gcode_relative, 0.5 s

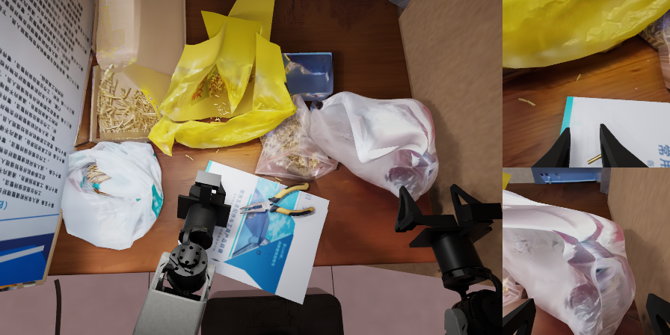R 439 -256 145, 93 -1 -37, -1 -100 0, 89. L 498 146 30, 82 -14 -56, -23 -97 -10, 25. Camera 356 71 694, 25 -2 -97, -4 -100 1

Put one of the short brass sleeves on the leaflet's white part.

T2 G91 G1 X28.4 Y38.3 Z-1.8 A2.6 B-2.1 C-15.3 S12.9
